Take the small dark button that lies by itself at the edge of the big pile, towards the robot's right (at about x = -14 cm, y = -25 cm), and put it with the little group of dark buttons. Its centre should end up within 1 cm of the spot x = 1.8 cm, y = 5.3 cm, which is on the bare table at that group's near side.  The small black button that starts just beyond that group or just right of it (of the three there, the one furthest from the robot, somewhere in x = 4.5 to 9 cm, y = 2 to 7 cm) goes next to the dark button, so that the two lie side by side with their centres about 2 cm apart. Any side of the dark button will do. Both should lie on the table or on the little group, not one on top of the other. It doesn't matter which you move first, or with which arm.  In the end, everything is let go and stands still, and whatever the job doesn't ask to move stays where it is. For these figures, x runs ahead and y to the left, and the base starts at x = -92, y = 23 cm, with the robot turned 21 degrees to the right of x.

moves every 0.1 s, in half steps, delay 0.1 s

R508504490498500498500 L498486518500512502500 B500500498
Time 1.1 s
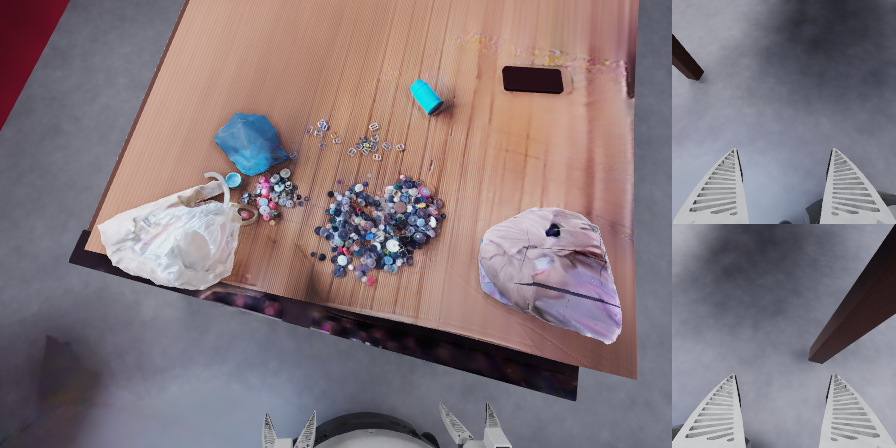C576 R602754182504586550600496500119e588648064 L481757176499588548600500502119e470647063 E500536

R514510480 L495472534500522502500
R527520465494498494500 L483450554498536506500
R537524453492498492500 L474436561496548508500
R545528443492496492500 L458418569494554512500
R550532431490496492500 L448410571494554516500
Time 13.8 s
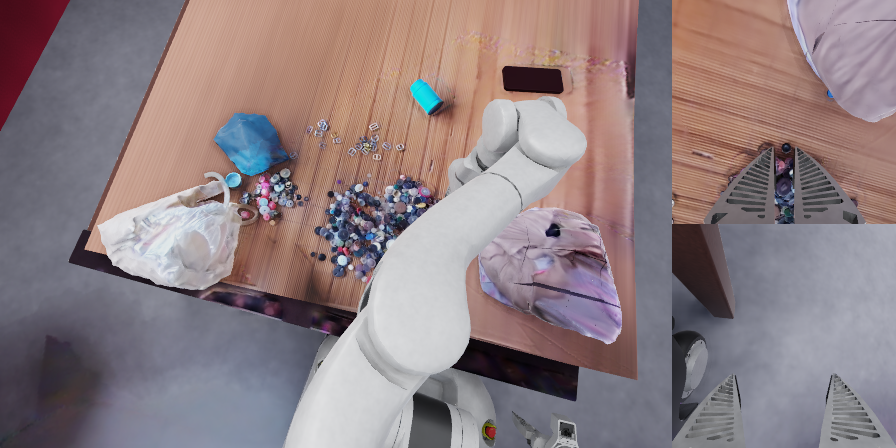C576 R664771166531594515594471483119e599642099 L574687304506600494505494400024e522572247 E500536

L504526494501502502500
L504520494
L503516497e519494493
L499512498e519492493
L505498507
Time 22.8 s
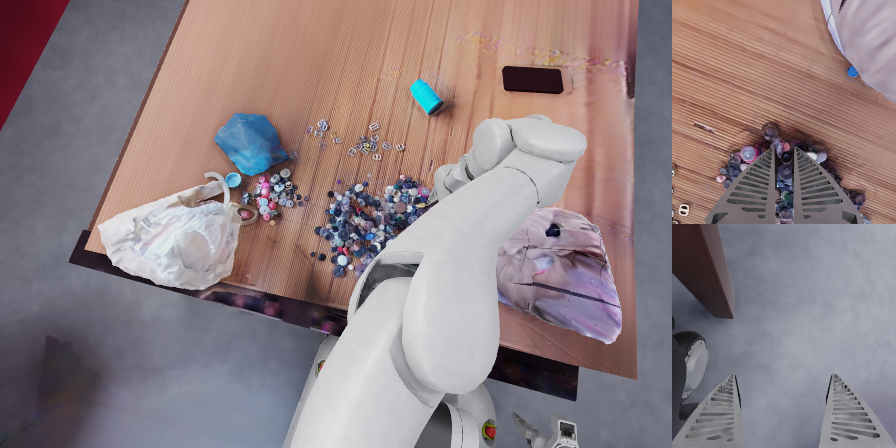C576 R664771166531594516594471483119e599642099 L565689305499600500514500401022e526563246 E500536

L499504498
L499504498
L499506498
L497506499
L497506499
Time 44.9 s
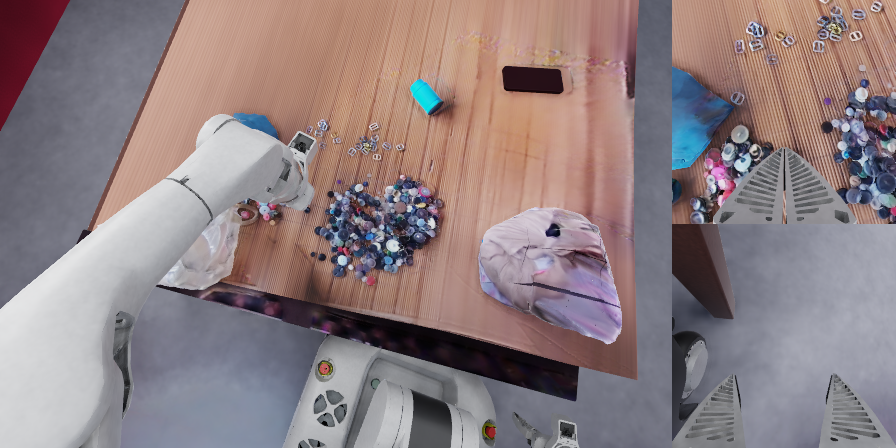C576 R664771167532594516594471483119e599642099 L488692314510597520588501452000e456558237 E500536

L503502508
L505502509
L506502511
L508502512
L508502512
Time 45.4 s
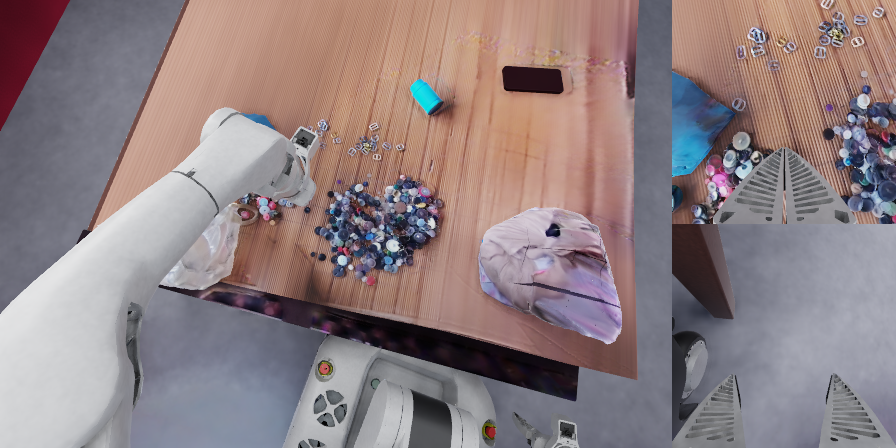C576 R664771167532594516594471483119e599642099 L489692317510597520588501453000e459559239 E500536

L508502512
L508502512
L508502512
L508502512
L508502512
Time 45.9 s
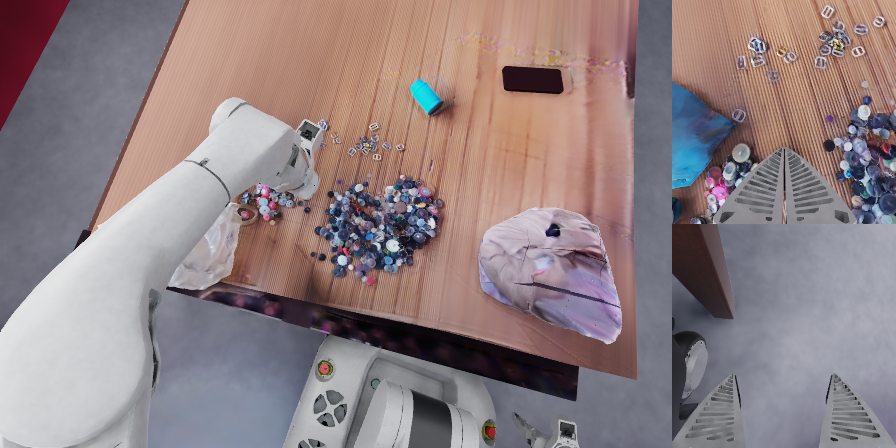C576 R664771167532594516594471483119e599642099 L491692321510597520588501453000e463559241 E500536

L508502510
L508504510
L502482499491502503500
L496462489484502508500
L486456479479500512500
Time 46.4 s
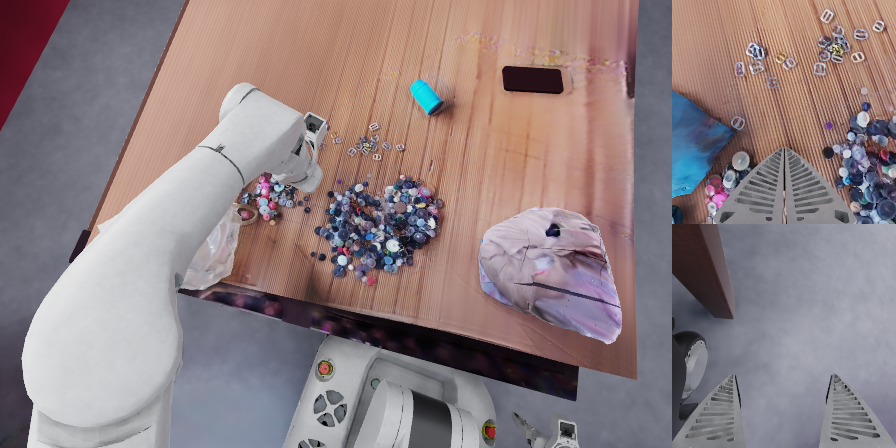C576 R664771167532594516594471483119e599642099 L491689321508599515588500452000e469558244 E500536

L480462473477500513500
L488478483486500509500
L501488497
L504496499
hold
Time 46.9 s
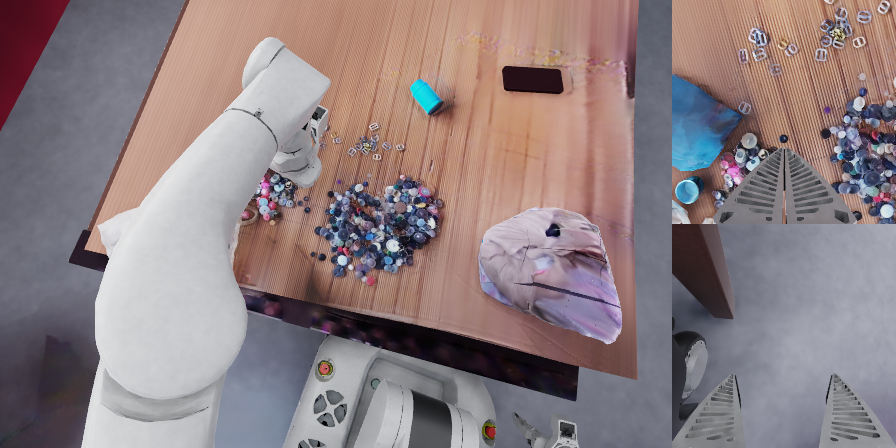C576 R665771167532594516594471483119e599642099 L488685318502600505587501451000e479556248 E500536

hold
hold
hold
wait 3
L502514506500508500523
L503526509500518500523
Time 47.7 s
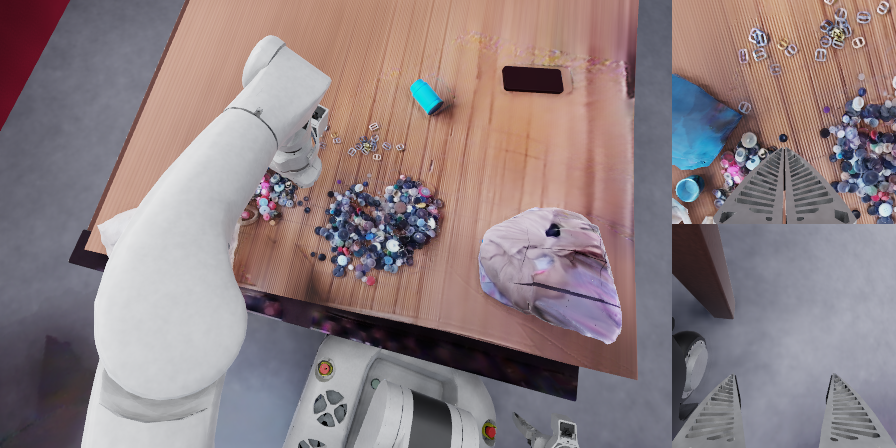C576 R665771167532594516594471483119e599642099 L489685318502600505587500451005e480556248 E500536

L503530514501524502518
L507528514501524502500
L507522514501524502500
L505520513501524502500
L503514509501516502500
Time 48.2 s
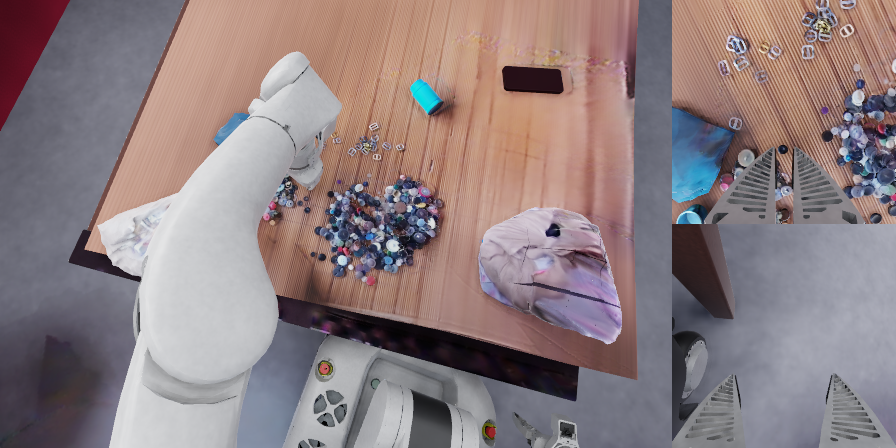C576 R665771167532594516594471483119e599642099 L490690321502600504575502434021e484559250 E500536

L501512504500506500500
L498510501
L496510499
L496510501
L496510501
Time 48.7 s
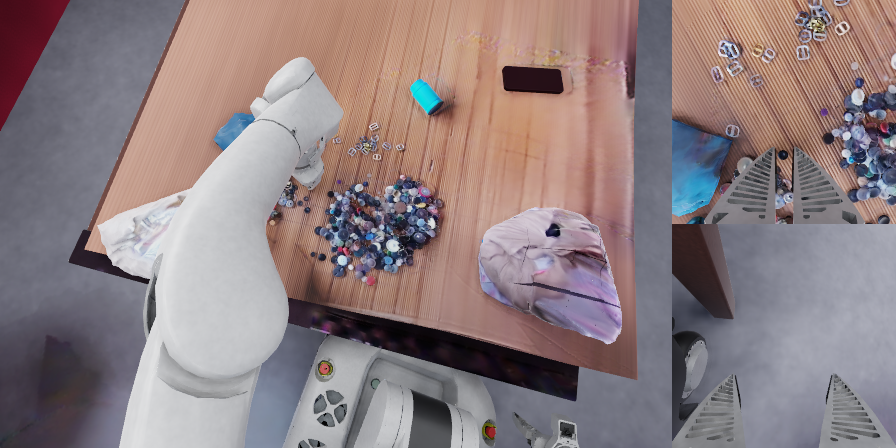C576 R665771167532594516594471483119e599642099 L490691322502600504574501433021e486560250 E500536

L496508499
L497508499
L498508501
L496508501
L496506501
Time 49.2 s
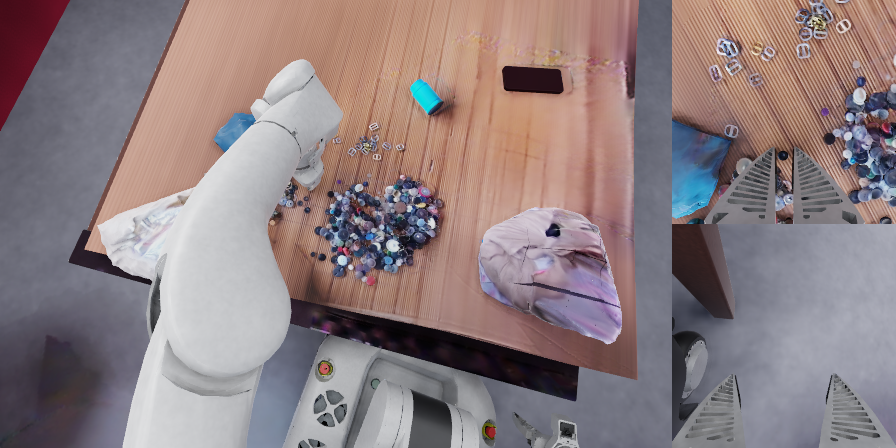C576 R665771167532594516594471483119e599642099 L490692322502600504574501433021e486561250 E500536

L498506501
L498506501
L498506501
hold
hold
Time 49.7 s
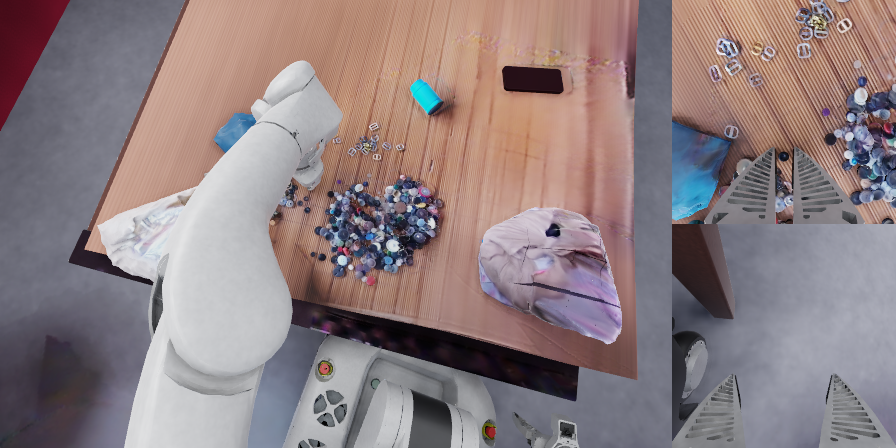C576 R665771167532594516594471483119e599642099 L490692322502600504574501433021e486561250 E500536

hold
L498504501
L498504501
L498506501
L498506501
L498506501
L498506501
L498504501
L498504501
L498506501
L498504501
L498504501
L498504501
L498504501
L498506501
L498504501
L498504501
L498504501501502502489
L498504501501502502489
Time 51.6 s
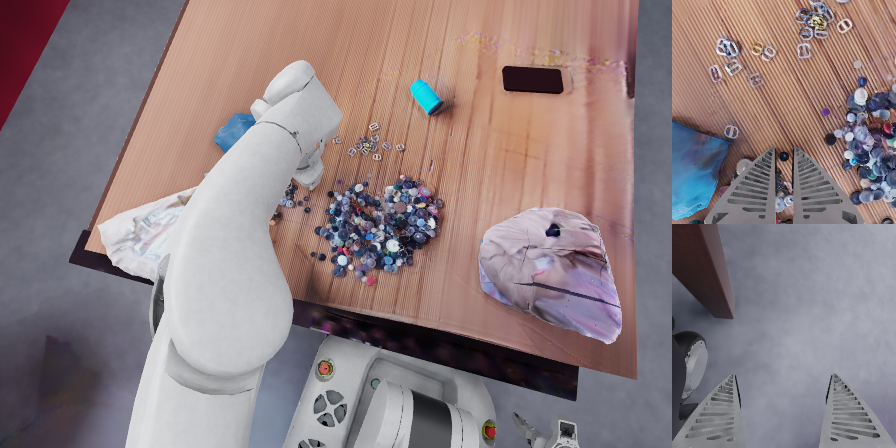C576 R665771167532594516594471483119e599642099 L490693322502600504574502433018e486561250 E500536

L500504500500500500493
hold
L499490498500502500500
L500474494
L507472478501516502500
